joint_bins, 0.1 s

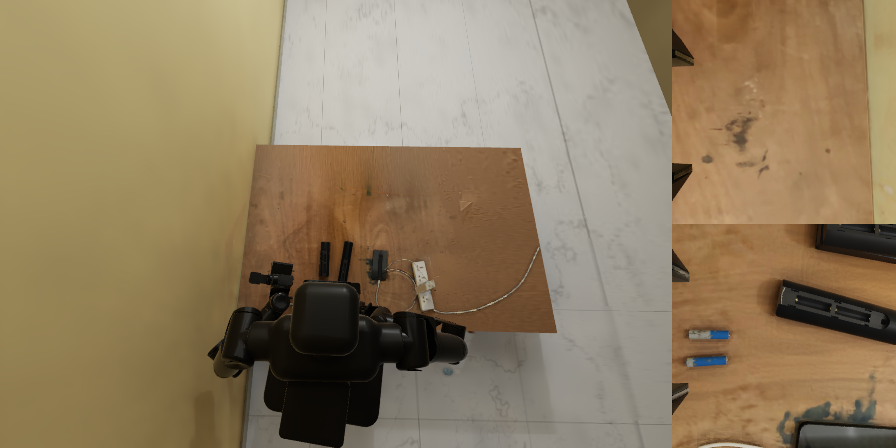R joints 10 -45 69 -123 -75 14 -71, 122 -98 103, 29 2 -96, 6 -100 0, 69. L joints 26 26 -29 -113 85 -33 87, 211 259 95, 3 29 -96, 100 -9 0, 69. Camera 66 -30 1509, 30 1 -95, 2 -100 -1

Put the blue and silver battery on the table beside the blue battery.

done
